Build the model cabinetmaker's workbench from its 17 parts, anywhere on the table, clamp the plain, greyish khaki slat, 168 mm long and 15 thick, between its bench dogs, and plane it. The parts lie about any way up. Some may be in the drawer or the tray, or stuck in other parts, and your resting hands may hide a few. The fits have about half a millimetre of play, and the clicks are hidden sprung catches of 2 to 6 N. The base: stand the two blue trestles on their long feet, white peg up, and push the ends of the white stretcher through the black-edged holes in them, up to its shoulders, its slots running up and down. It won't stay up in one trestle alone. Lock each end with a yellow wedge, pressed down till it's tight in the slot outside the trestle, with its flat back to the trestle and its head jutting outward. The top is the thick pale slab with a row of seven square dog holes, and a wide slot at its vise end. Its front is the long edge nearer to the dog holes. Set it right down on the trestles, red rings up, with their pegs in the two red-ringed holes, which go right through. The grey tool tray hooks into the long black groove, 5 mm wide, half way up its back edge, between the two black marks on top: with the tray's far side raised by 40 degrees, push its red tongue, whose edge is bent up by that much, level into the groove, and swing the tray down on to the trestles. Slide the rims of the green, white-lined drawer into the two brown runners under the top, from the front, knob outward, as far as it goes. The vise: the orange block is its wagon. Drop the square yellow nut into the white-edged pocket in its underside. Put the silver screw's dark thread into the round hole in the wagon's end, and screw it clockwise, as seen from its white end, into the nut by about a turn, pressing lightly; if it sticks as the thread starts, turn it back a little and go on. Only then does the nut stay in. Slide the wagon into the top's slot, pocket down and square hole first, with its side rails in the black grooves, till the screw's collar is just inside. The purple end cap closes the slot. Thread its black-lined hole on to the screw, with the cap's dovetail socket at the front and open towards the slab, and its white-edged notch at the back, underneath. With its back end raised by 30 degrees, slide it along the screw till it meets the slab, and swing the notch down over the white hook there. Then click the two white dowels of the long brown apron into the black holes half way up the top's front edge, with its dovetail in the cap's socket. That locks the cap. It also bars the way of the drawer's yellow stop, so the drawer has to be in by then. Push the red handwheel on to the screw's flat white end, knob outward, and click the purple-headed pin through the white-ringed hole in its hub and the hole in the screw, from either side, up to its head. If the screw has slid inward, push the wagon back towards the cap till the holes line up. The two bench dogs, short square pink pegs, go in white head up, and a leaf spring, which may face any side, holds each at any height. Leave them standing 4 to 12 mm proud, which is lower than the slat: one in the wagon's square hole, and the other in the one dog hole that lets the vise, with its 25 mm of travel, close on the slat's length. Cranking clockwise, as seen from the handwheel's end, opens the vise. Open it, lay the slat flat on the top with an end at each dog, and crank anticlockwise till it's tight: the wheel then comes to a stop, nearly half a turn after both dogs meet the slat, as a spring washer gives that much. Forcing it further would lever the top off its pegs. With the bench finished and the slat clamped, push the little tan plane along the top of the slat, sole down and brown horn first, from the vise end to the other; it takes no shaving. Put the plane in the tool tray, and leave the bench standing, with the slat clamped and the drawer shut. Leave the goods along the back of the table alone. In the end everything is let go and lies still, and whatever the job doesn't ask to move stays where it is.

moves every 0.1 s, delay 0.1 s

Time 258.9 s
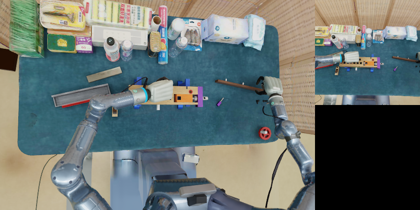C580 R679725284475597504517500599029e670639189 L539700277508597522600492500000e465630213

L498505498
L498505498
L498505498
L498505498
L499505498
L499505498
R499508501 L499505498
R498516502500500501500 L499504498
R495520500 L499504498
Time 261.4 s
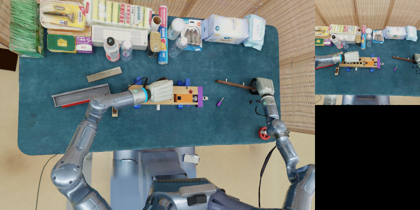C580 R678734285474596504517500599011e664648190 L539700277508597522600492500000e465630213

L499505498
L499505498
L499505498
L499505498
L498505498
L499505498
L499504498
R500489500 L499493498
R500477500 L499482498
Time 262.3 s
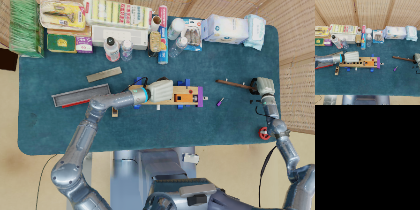C580 R678733285473596503517501599011e665647190 L539700276508598521600492499000e464629213

R502481501 L499485501
R502493500 L499494503
hold
hold
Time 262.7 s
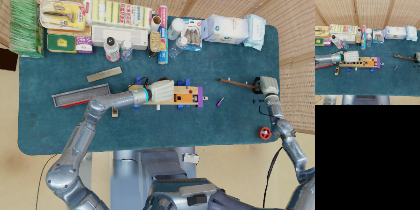C580 R678728286474596504517500599011e668641190 L539696276507597521600493499000e463626213

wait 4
R488480497499498500494 L492487496505505501540
R477460494497496501494 L484475490509510504540
R468449493496495501494 L473473482515517507535
R465450490495494501494 L466476477520522508519
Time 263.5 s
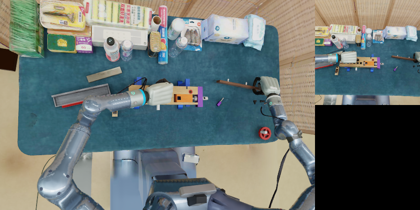C580 R671718283473596500513504599011e671630192 L535690273506595530599497489034e460621210

R461452489495493501494 L461479474520523509510
R461452489495494501494 L462479474519523510500
R460453489494494501494 L468482474520523510500
R459454488494493501494 L473484474520523509500
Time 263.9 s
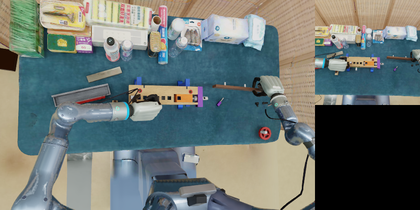C580 R655699278472595489504512599011e670605195 L520680264508583555589519459045e452612202

R455458488495493502494 L481487473519523509500
R451462487494493502494 L488489474520523510500
R447469485494493502494 L499493474520523510500
R443474485494493503494 L504496476520522510500
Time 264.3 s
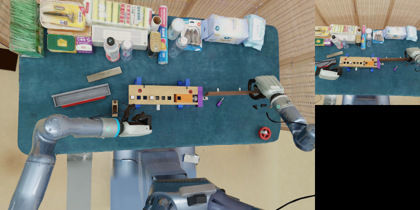C580 R636683272472593478493521598011e660585198 L514675253520565573567545441045e449605194

R442486483494493502494 L514499477521522510500
R440493484494494503494 L520501478521522510500
R440503482494493502494 L529503478521523509500
R438508482494493502494 L534506479522523509500
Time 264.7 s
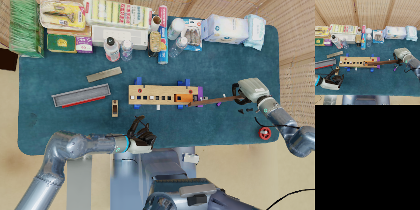C580 R612678265472590467483529594011e650578202 L522675242539546580539571441045e448598191

R442513481494493502494 L540506480522523509500e515482514
R445515482495494502494 L541507481522523510500e522479522
R466519485497496501494 L540507483521521509500
R484522487 L539507485520521508500
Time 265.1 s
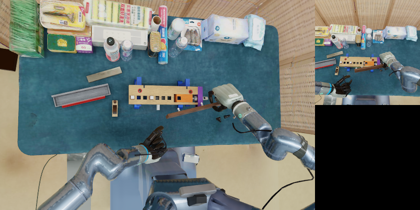C580 R590683258473587459475535590011e642582211 L538678233559530575510590457045e455592197

R497515493 L537507500514516505500
R498505497 L536507513509511503500
L527507519504505501500
L521507517502503500500
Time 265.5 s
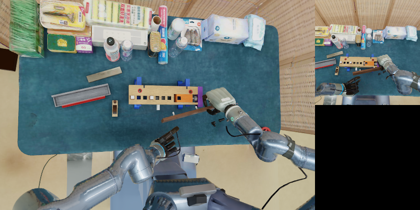C580 R588687255474587458474536590011e640585215 L552681235570522568498596472045e466590209

L509506509e511503509
L502502501
hold
hold
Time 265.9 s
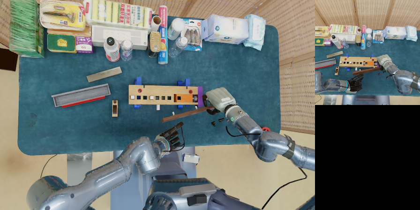C580 R588687255474587458474536590011e640585215 L556682238571521567497596473045e471592213

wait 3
L509504510499500500500
L517508519498500500500
L519508519
L516507515
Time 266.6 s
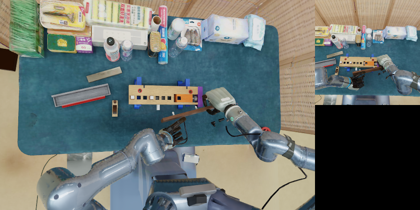C580 R588687255473587458474536590011e640585215 L560684244571522567497596472045e473595216

L513505512
L511504509
L506503503
L502501500
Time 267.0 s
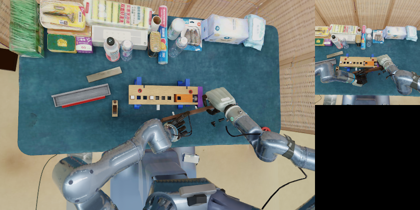C580 R588687255473587458474536590011e640585215 L565686249571522567497596472045e478599220

hold
hold
L501500499499501500460
L500500499499501500460
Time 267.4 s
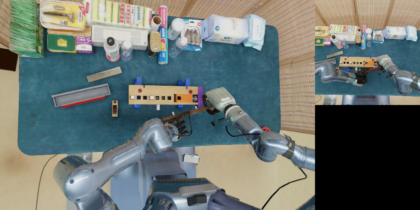C580 R588687255473587458473536590011e640585215 L565686249571522566497596471033e478599220

L500500500500500500472
L500500500500500500472
L500500500500500500472
hold
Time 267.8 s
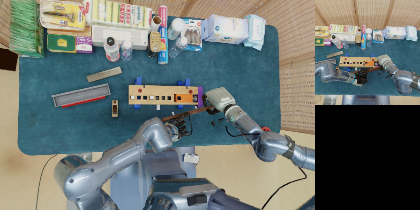C580 R588687255473587458473536590011e640585215 L565686249571523566497596471033e478600220

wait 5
R500500500500500500528
R500500500500500500528
R500501500500500500516
R500501500500500500505
hold
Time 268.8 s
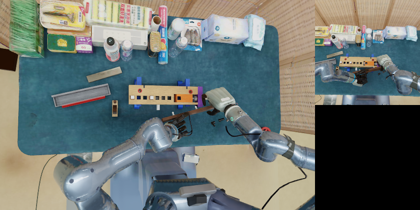C580 R588687255473587458473535590026e640585215 L565686249571523566497596471034e478600220

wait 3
R502490504
R503480509
R512468514
R520463515
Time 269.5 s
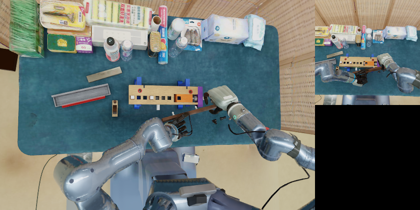C580 R590681258476587457472537589026e641581211 L565686249571523566497596471034e478600220

R521470513
R518479509500503502500
R510490503
R502495502
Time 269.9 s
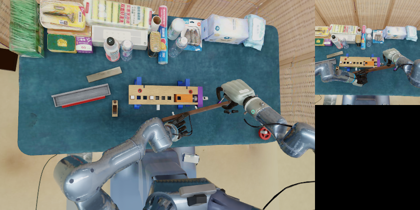C580 R598673261474587457474537589027e644576205 L565686249571523566497596471034e478600220

R498498500
R498498500
R498498500
R499499500
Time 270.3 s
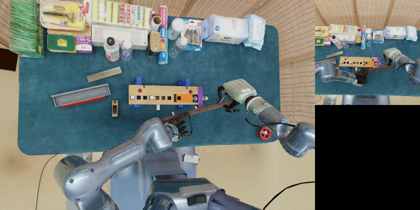C580 R598672262473586457474536590027e645576204 L565686249571523566497596471034e478600220

hold
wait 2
R490503502502495501470 L491496500502502499490
R480506505503490503470 L481492501504503499490
R465512507505484506494 L465493503507505499490
